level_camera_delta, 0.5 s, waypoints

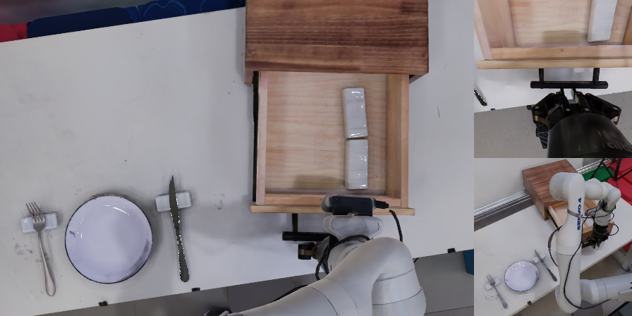R 180 947 -115, -1 100 0, 100 1 -2, 25. Camera 1003, 0 100 7, 100 0 0

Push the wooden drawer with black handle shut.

R503500603501499500501
